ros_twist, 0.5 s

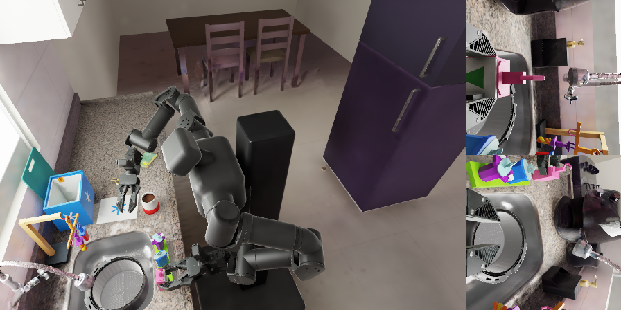R 361 -118 164, 24 87 -42, 97 -26 1, 30. L 239 193 100, 98 -5 -21, -6 -100 -5, 49. Camera 96 690 1164, -19 -70 -69, -96 26 0

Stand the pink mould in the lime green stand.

right_twist: {linear: {x: 0.000, y: 0.000, z: 0.000}, angular: {x: 0.00, y: 0.00, z: 0.00}}
right_gripper: {position: 0.030}
left_twist: {linear: {x: -0.006, y: -0.012, z: 0.002}, angular: {x: -0.08, y: -0.06, z: 0.10}}
left_gripper: {position: 0.005}
